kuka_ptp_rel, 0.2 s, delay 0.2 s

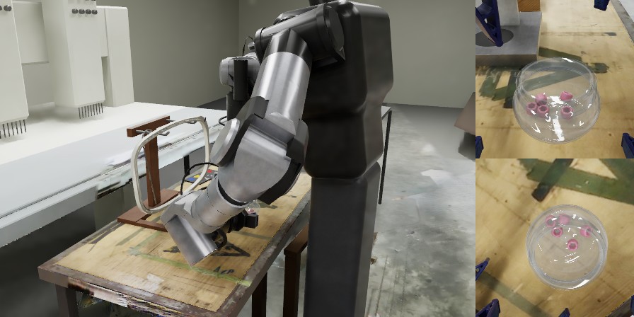R joints -87 -16 77 -109 -76 86 63, 181 81 104, 1 1 -100, -65 -76 -1, 85. L joints 10 55 -30 -90 -36 -59 42, 174 136 37, 17 -96 -21, -99 -17 1, 93. Camera -344 993 497, 49 -82 -30, -86 -52 0

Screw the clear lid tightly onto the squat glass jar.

R: GRIP(85.9)
L: PTP_REL {A1 0.23, A2 0.40, A3 0.34, A4 0.04, A5 0.30, A6 -0.44, A7 0.09}
L: GRIP(93.9)
